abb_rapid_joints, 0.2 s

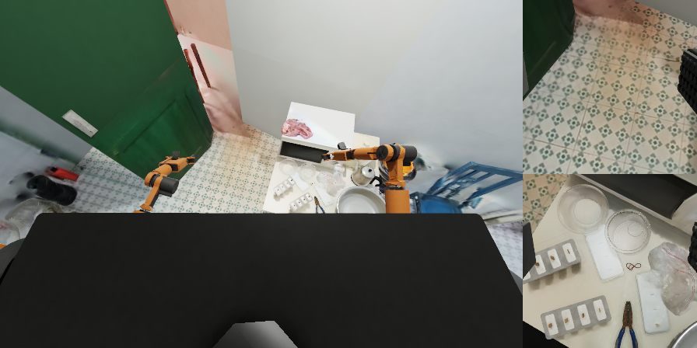R joints 111 -75 -90 -89 23 80 -13, 509 -332 510, 50 14 -86, 24 -97 -2, 73. L joints -79 -88 104 -100 16 46 -19, 538 397 449, 71 1 -70, -1 -100 -3, 73. Torso joints 420. Base. Camera 59 -2 1257, 42 0 -91, 0 -100 0
T_ROB_R: MoveAbsJ [110.8,-74.7,-90.1,-89.4,23.5,80.3,-12.9], vmax, fine, tool0;
T_ROB_R: g_MoveTo 72.6;
T_ROB_L: MoveAbsJ [-78.9,-88.4,104.0,-100.3,16.1,45.7,-18.8], vmax, fine, tool0;
T_ROB_L: g_MoveTo 72.6;
Set_torso [420.0];
Set_base [0.0,0.0,0.0];

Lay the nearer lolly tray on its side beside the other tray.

T_ROB_R: MoveAbsJ [111.4,-74.5,-92.7,-92.5,24.3,89.5,-14.7], vmax, fine, tool0;
T_ROB_R: g_MoveTo 69.1;
